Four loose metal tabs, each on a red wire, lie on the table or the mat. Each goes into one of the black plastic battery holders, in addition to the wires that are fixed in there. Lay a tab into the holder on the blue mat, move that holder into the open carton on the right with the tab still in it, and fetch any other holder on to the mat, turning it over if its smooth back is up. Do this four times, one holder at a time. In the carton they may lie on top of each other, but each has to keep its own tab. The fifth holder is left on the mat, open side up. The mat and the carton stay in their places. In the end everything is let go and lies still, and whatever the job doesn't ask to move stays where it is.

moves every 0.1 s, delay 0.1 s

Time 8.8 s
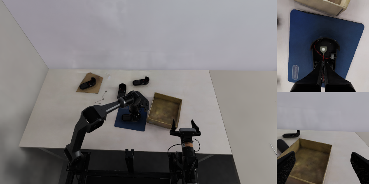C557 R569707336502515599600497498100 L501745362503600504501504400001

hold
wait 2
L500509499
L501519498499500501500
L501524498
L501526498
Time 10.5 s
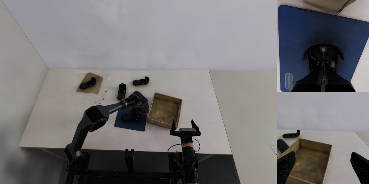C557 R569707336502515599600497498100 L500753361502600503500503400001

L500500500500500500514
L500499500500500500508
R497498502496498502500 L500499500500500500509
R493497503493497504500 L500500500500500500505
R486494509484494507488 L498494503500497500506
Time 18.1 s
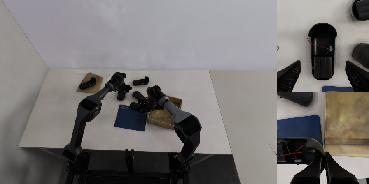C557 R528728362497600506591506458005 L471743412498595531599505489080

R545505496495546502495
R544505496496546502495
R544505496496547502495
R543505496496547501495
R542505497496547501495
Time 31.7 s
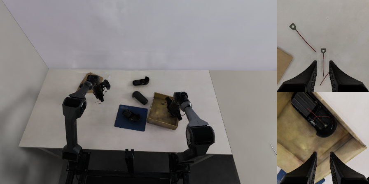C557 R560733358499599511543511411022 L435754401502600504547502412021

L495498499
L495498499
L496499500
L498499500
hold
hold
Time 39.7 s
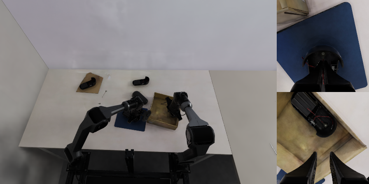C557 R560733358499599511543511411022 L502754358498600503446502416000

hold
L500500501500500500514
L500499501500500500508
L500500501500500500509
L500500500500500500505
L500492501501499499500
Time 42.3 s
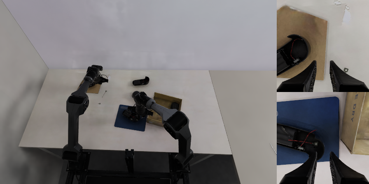C557 R509742358500600502596501473022 L422744433489593536599511502023

R500507496 L477493528511481494500
R500507497 L489494517507490496500
R500507497 L498494510504495498500
R500506497 L501495506503498499500
R500504498 L502495504
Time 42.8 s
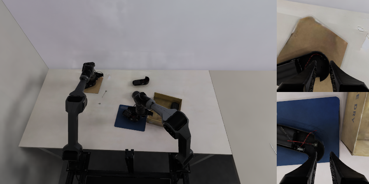C557 R509743357500600501596500473022 L414744439487590541598506519023

R500502499 L502495503
L502495503
L502495503
L501496503
L501496502
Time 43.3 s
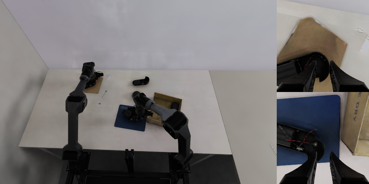C557 R509743357501600501597500474022 L414744440487590542598505520023

L501497501
L501498501
L501498500
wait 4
R500509501
R499517502
R499523502
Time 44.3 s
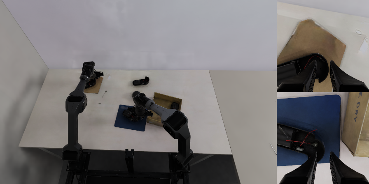C557 R509746357501600501597500474022 L415743440487589543598505520023

R500523502
R500515501500500500489
R500506501500500500489
R500501501500500501494
hold
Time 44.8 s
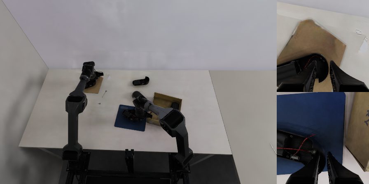C557 R509752357501600500597499474012 L415743440487590543598505520023

hold
hold
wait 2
R500499501500501500495
R500499501500500500495
R499499500500500500492
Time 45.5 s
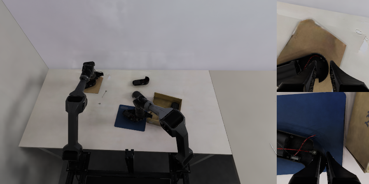C557 R509752357501600501597499475007 L415743440487590543598505520023

R499499500500500500493
R499499500500500500494
R499499501500500500494
R501494501
R504488502
R508477503
R511467503
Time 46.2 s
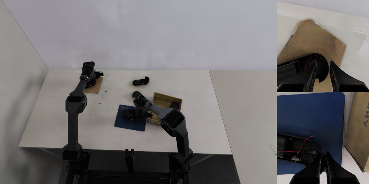C557 R510750358501600500597499475006 L415743440487590543598505520023

R510468503
R508473502
R505483501
R502490500
R500494500
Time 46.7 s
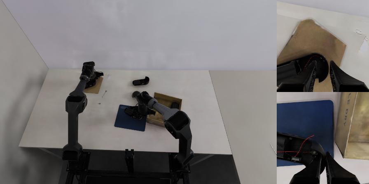C557 R513742358501600500597499474006 L415743440487590543598505520023

R500495501
R500495501
R500495501
R500495501
R500497500
hold
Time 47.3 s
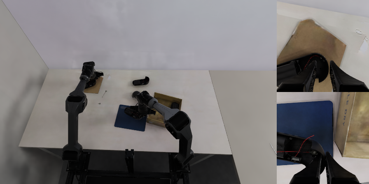C557 R513741359501600501597500475006 L415743440487590543598505520023

hold
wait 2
R500492500501501501494
R500484500503501502494
R506473502504507504494
R513467503504513505494
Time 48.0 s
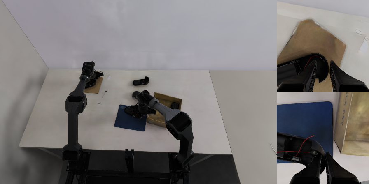C557 R513736359499600503597502474006 L415743440487590543598505520023

R527477505502526503494
R537489506499536502494
R545502505495544501494
R549508503493547501494
R548509503494548501494
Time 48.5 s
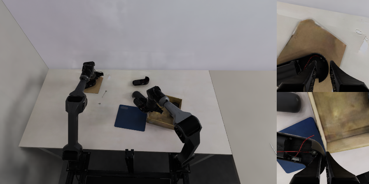C557 R529730362498600505574505433006 L415743440487590543598505520023

R547509503494548501494
R546509503495548502494
R546509503495548502494
R540518502495543501494
R534526503496538501494
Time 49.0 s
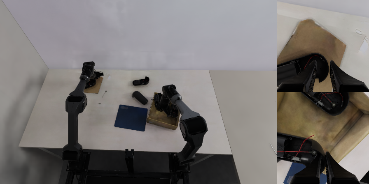C557 R548732362498600500517501401006 L415743440487590543598505520023

R520538501498525501494
R510548501498514501494
R502545499499506501494
R500538499
R499528499
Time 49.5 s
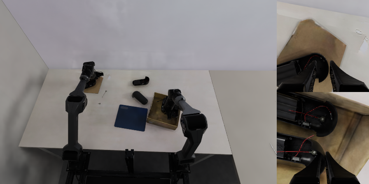C557 R553746362498600500496500400006 L415743440487590543598505520023

R499522499
R500516498
R500511497
R500509497
R500508497
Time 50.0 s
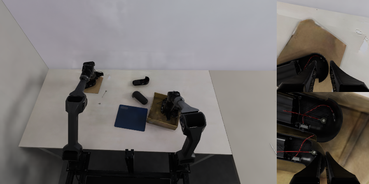C557 R553749362497600500495500400006 L415743440487590543598505520023

R500508497
R500508497
R500506497
R500504498
R500502499
hold
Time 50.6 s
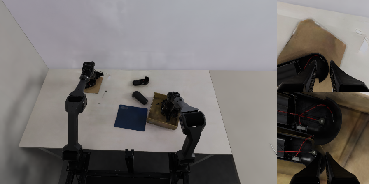C557 R553751362497600499495499400006 L415743440487590543598505520023

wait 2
R500500499500500500514 L504508499500501500508
L508516497500501500508
R500499500500500500509 L507521499
L504523503
R499491500 L501515504500501500483
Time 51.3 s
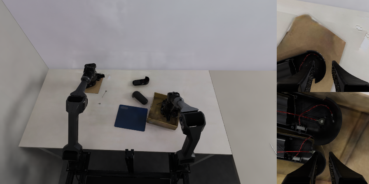C557 R553751362497600499495499400018 L417747440487589543598505519031

R499484500 L499512502499500500483
R490469498502493499500 L499508501499500500486
R481457496505486499500 L499504501500500500494
R470455493508478499500 L499503501500500500490
R464460490509472498500 L499503501500500500492
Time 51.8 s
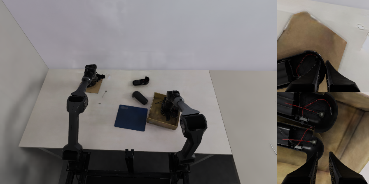C557 R548742360496600503504503400018 L417750440487590543598505519008

R471471491508475497505 L499503501500500500493
R478478493507480498505 L499503501500500500494
R489486497505488498500 L501497499
R496491499503493498500 L503491497
R500494500501496498500 L506481493
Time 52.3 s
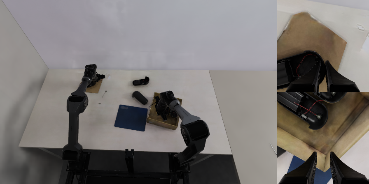C557 R539735358496599509526510404023 L417750440487590543598505519007

R501495500501497498500 L508470490
R501495500501497498500 L509467489
R501494501501497499500 L507470490
R500495501 L504481492
R500496501 L501490494
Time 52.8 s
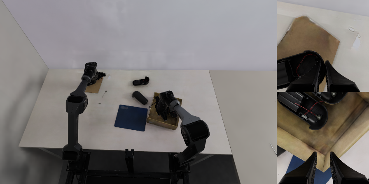C557 R540734358497599510528510405023 L420741438488589543598504518007

R500498501 L500493495
L500493496
L500493496
L500493496
L500494497
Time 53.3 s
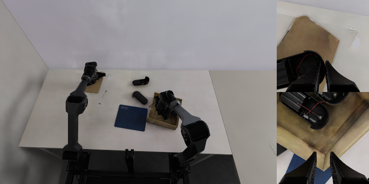C557 R540733359497599510529511405023 L419740437488589543598505519007

L500496498
hold
hold
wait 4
L506501494499503500494
L512502487497506500494
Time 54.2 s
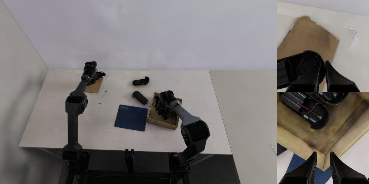C557 R540733359497599510529511405023 L420739436487590542598505519007

L526502473495513500494
L537501464495519499494
L550501453495525498494
L557501447496528497494
L561502443497530497494
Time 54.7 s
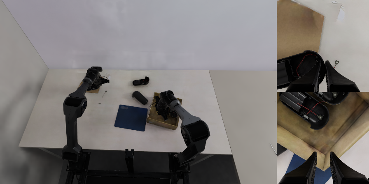C557 R540733359497599510529511405023 L434741419497594534599506492007

L561502442498531497494
L561502442500532497494
L560502442501532496494
L560502442502532496494
L560502442502533495494
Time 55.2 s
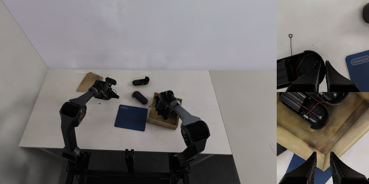C557 R540733359497599510529511405023 L460742393514595528586503449007

L560503441504533495494
L560503440504534495494
L559503442505533495494
L558502443506532494494
L550501452506527494494
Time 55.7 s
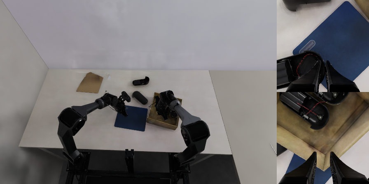C557 R540733359497599510529511405023 L485743366531593520551502414007

L542501460505523495494
L536503467505519495494
L533505470504517495494
L523512481503511496494
L514519491502506497494
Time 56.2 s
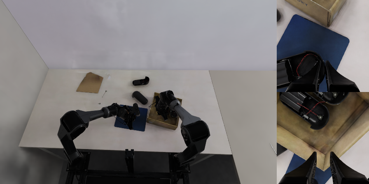C557 R540733359497599510529511405023 L500743350541590515524505403007

L506522498
L503521500
L503514501
L503508502
L502505502
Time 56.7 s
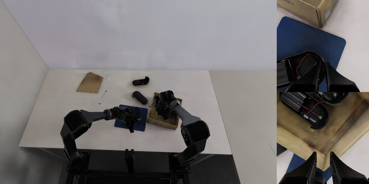C557 R540733359497599510529511405023 L502749349543589514522506402007

L502505501
L502505501
L502505501
L501504501
L501502500
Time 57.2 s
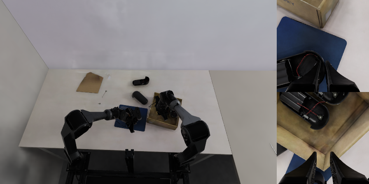C557 R540733359497599510529511405023 L502750349543589515522505403007

L500501500
hold
hold
L500500500500500500514
hold
L500500500500500500509
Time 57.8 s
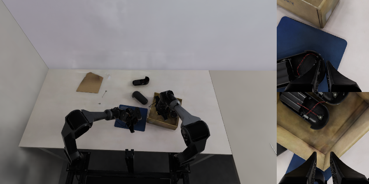C557 R540733359497599510529511405023 L502750349543589515522505403020

hold
L499491500
L499482500
L490471505500501503500
L481461512501502505500
